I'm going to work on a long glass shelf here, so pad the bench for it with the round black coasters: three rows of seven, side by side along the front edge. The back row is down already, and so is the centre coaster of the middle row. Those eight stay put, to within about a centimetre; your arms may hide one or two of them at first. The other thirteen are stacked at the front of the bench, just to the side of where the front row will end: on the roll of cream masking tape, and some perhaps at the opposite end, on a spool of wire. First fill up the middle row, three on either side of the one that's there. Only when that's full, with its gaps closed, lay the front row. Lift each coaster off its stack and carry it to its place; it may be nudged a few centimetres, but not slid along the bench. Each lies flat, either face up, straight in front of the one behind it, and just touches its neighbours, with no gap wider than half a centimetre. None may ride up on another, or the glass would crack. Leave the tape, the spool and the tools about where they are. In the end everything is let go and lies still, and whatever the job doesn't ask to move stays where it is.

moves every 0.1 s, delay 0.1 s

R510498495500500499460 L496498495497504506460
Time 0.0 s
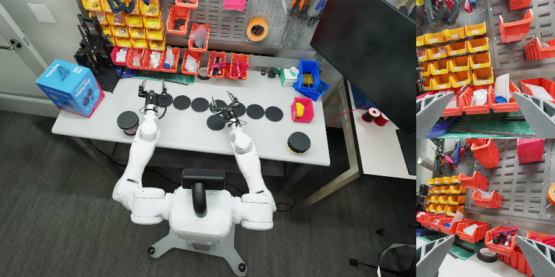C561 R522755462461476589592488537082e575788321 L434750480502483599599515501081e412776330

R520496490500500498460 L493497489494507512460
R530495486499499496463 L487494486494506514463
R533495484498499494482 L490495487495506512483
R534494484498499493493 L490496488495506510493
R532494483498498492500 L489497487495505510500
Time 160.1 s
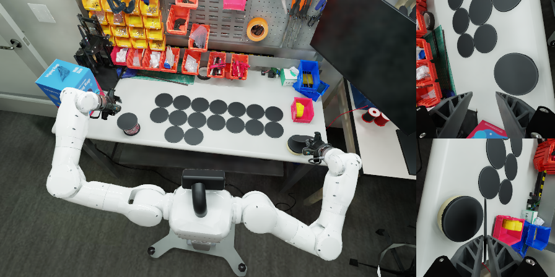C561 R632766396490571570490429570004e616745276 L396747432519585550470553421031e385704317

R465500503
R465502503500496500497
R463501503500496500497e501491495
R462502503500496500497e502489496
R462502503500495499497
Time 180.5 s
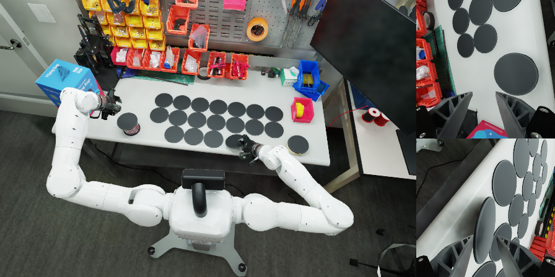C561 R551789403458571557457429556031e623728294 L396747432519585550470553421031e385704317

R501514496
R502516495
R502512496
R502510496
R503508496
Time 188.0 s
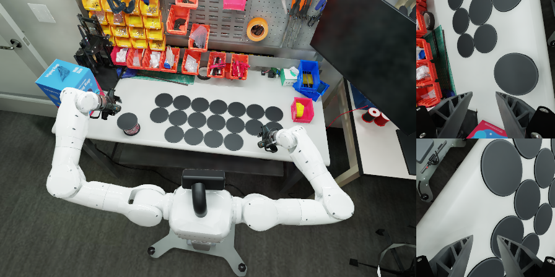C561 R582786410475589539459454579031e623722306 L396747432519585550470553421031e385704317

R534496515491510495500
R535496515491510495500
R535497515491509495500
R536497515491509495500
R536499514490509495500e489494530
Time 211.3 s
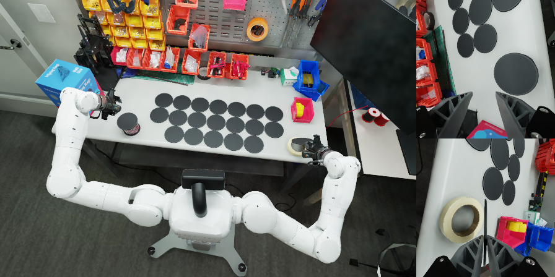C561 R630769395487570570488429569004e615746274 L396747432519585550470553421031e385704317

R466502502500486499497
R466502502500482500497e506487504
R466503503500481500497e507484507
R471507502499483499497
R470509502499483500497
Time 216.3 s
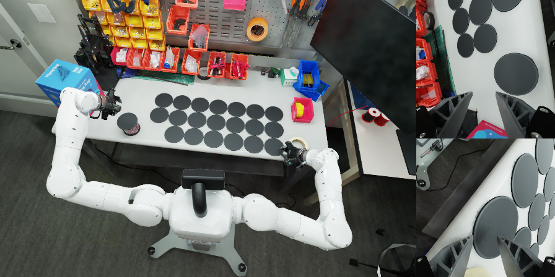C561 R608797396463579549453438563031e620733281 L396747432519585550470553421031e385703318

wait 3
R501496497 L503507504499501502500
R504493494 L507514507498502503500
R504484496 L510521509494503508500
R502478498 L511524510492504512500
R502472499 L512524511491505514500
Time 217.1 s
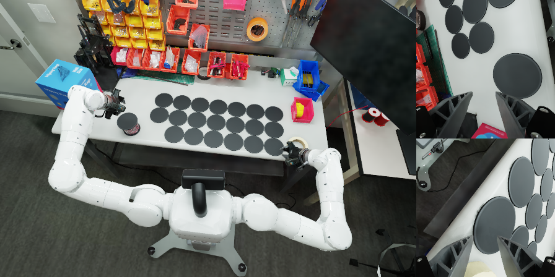C561 R608791394462579549453438563031e620733280 L400753435512589544461546420031e389698324

R503470498 L510526510490505515500
R504468497 L510526510489506517482
R505468496 L511526510489506517482
R506469495 L511526510489506517489
R507471495 L509524509490505516500
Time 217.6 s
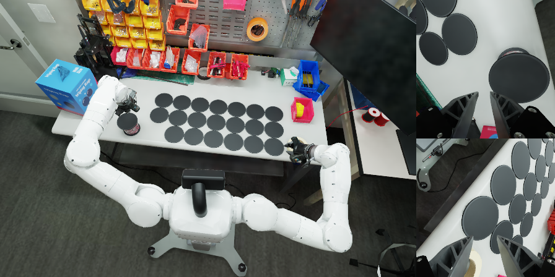C561 R609776392462579548453438563031e620732280 L406766440489595529444518419014e401689339

R506481497e500493497 L506516506494503510500
R506484498e500492497 L504513504495502507500
R505486496 L502513504495502507500
R505486496 L505513504495503508500
R504488497 L504511503496502506500
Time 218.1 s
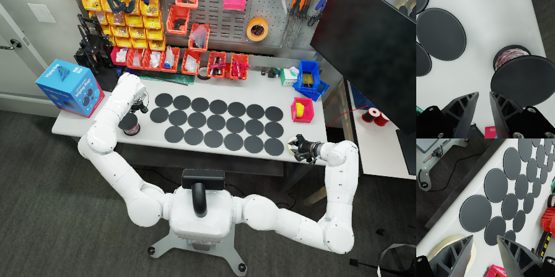C561 R612767390462579549453438563031e620730279 L409773443474595520438500422014e411688350

R503493498 L502506502498501504500
R503494499 L500505502499501503500
R503493498 L500506501498501503500
R504492498e500492497 L501507501498501503500
R504492498e500491496 L501507501498501503500
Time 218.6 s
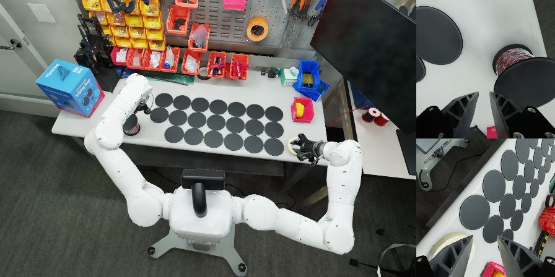C561 R612764389462578549453438563031e620730279 L409776444470594518437495423014e415688354

R503494497 L501507501498501503500
R503496498 L500505501
R502498499 L499502500
hold
hold
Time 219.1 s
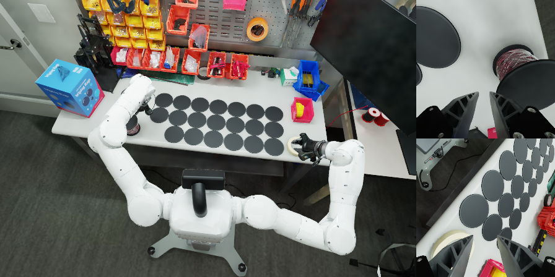C561 R613762388462579549453438563031e620728279 L409778444468593517436492423014e417689356

hold
L499503500
L499506500
L499506500
L500503500
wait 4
L500501500
hold
hold
L500501499500500500540
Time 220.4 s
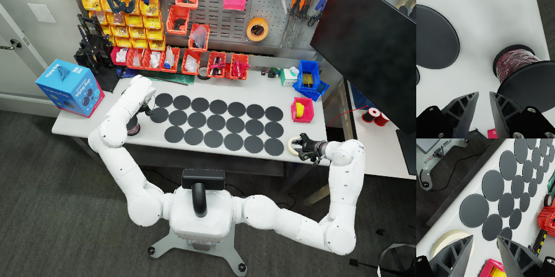C561 R613762388462579549453438563031e620728278 L409779444468593517436492423014e417689356

L500501499500500500540
L500500500500500500540
L499499500500500500525
L499500500500500500512
hold
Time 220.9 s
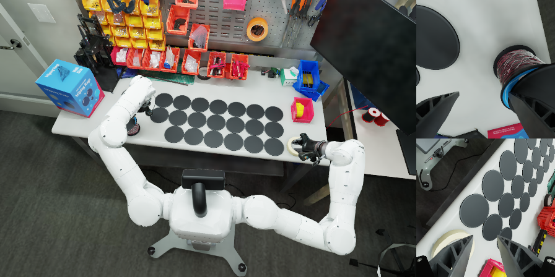C561 R613762388462579549453438563031e620728278 L409779444468593517436492423069e417689356

hold
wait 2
L500493500500500500491
L500487500500500500491
L498479497503501498465
L496476494506503495470
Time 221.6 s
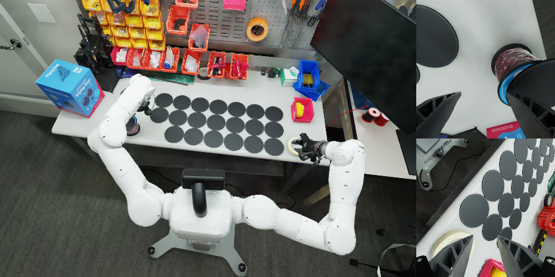C561 R613762388462579549453438563031e620728278 L409775443468593518436493424050e413689351

L492483488510501491482
L491492483512499487500
L489498477513498485500
L489497476513498485500
L490497475513498485500
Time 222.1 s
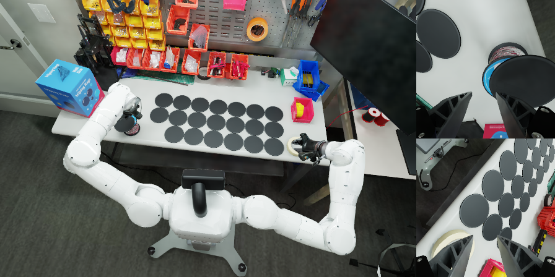C561 R613762388462579549453438563031e620728278 L401771434490592538439524425032e393700328

L490495477514497484500
L491495477515497483500
L492494478515498483500
L496493481516499482500
L495488483518498482500
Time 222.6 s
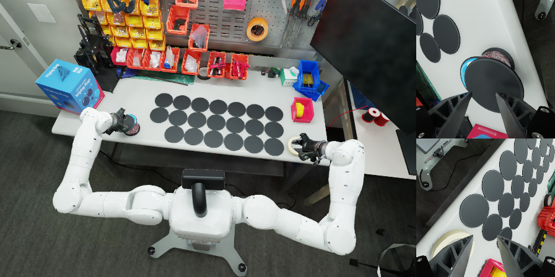C561 R613762388462579549453438563031e620728278 L395770422512581557453556432032e384737306

L488489480517496483500e521555467
L484494477515496485500e517530460
L483506477512497486500
L486515480512497486500
L491519490511497488500
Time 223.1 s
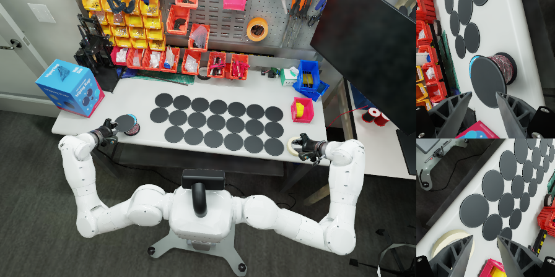C561 R613762388462579549453438563031e620728278 L389771413528561574472579446032e393762294

L496520498508497490500e516514481
L502516507504499494500e504501490
L504516511
L506510514
L505506514
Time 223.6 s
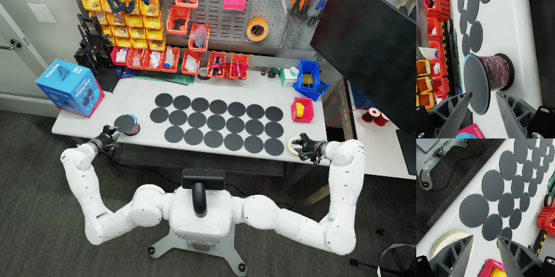C561 R613762388462579549453438563031e620728278 L390779416531553579481585450032e398768290

L503502508
L501499503
L500488501500500500493
L500479501500500500493e490486497
L499474503501500501489e488483498
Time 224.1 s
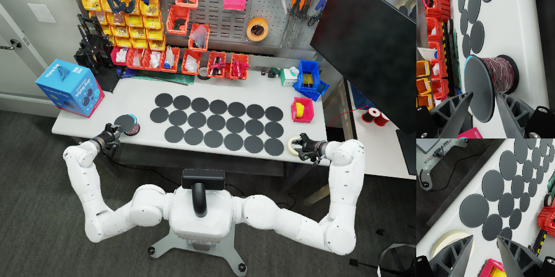C561 R613762388462579549453438563031e620728278 L391775418532553579481585450025e396766292

L500476504501500501492
L501479506500499501487
L502481507500500501491
L502485505501500500484
L500491502500500500488
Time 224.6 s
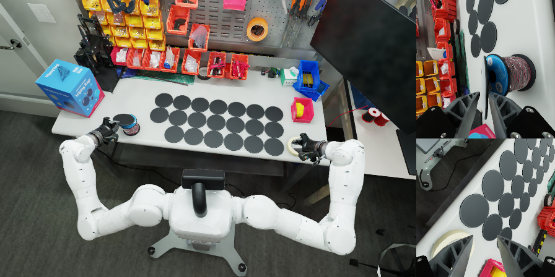C561 R613762388462579549453438563031e620728278 L391767421531553579481585451004e392761293

L500483500
L499473500
L499478501
L499491501e496492498
L500498501e498495496
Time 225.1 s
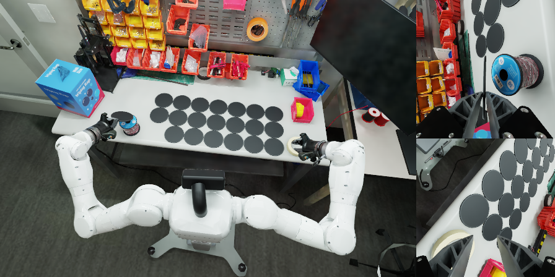C561 R613762388462579549453438563031e620728278 L391760420531553579481585450004e390758295

hold
L500498500
L500498500
hold
hold
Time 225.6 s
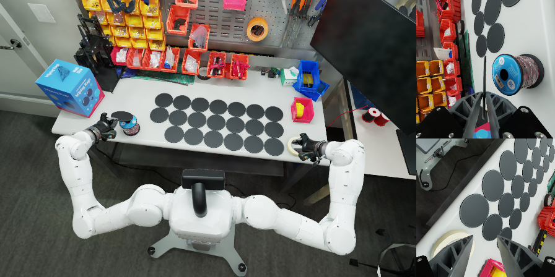C561 R613762388462579549453438563031e620728278 L391760421531553579481585450004e389757294

hold
L513499502500501500496
L526500503499503501496
L535501503497507502496
L536502502495509503496
L536503503494510504496e487474506
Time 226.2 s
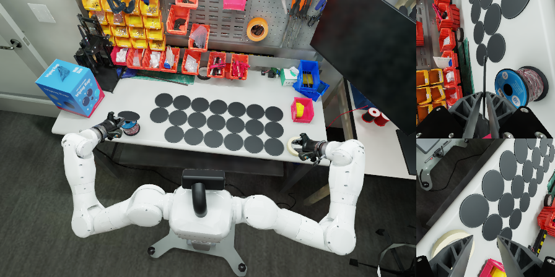C561 R613762388462579549453438563031e620728278 L403760421536557574475582449004e388753296

L536505503494511504496e486469508
L534511502493512504496
L533515501493513504496
L523524501494511504496
L515532501494510504496
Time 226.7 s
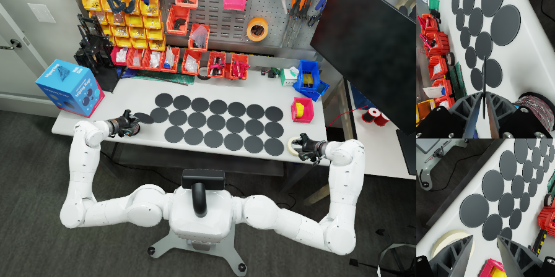C561 R613762388462579549453438563031e620728278 L420764422546566560459575449004e383741301

L511537500494508503496
L511536500495506502496
L512533499497503501496
L512529499
L508520497499501500514e499495498
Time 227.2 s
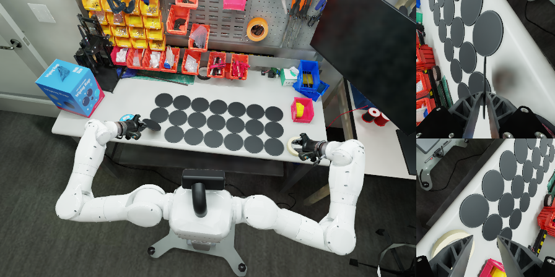C561 R613762388462579549453438563031e620728278 L426781422548570552452571448005e382735304

L501514495499501500508e500496497
L495513494500500501515
L494515493500500500508
L496518493500500499516
L495520494499500500511
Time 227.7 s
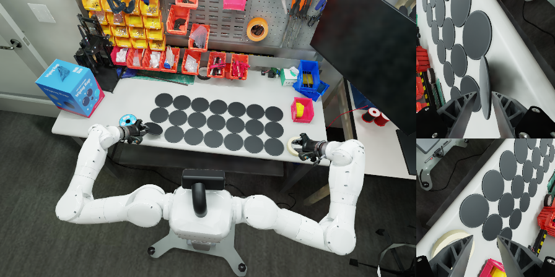C561 R613762388462579549453438563031e620728278 L425787420548570552452571449025e382736302

L497515495499500500507
L498513497
L498514497
L498515496
L498511497
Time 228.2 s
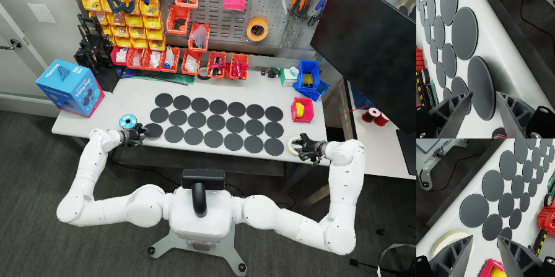C561 R613762388462579549453438563031e620728278 L424794419548571552451571449031e382738300

L498509497
L497508496
L498506496e500497498
L496504496496500503500e498489504
L494503494492500507500
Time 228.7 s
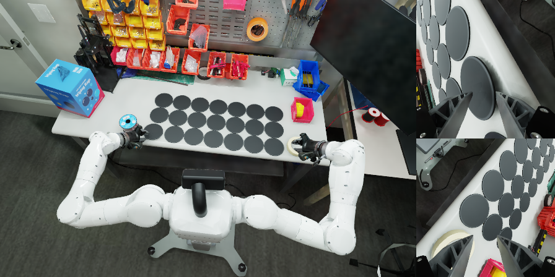C561 R613762388462579549453438563031e620728278 L423797417547572550451569447031e382737300

L494501495492500508500
L498500498496500504500
hold
hold
hold
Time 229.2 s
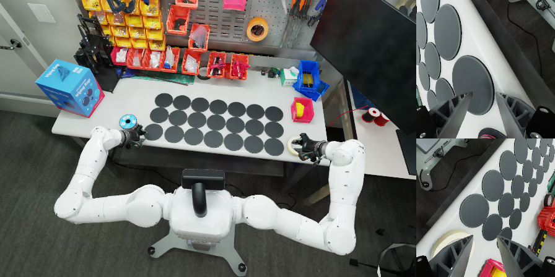C561 R613762388462579549453438563031e620728278 L421797416542579545446562443031e381732304

hold
L494500504
L490499508
L489499509
L494501505
L499503502
L501503501
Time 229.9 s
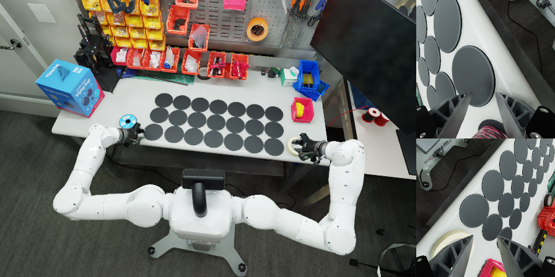C561 R613762388462579549453438563031e620728278 L419797419542578545447562443031e381730306

L501502501
L501501501
L502501501
L503501502
L504501502
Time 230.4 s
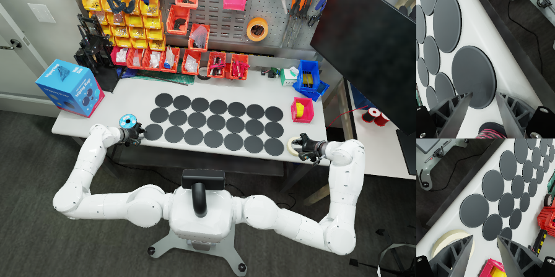C561 R613762388462579549453438563031e620728278 L419797420542578545447562443031e381728307

L503500502
L503500501
L503500501
L504501502
L504500502
